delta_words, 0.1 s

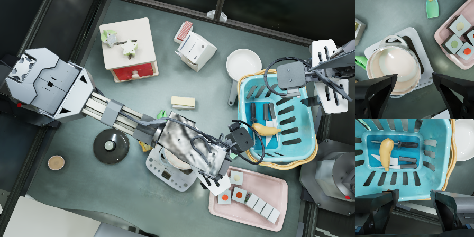R 312 526 197, -1 100 8, -9 -9 99, 46. L 52 602 27, -2 100 5, 51 6 -86, 62. Camera 719, 1 97 23, 100 -1 0

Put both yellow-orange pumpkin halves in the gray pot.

R open 1 L left 13 up 27 away 2 tipaway 2 cw 11 tipright 2 open 1
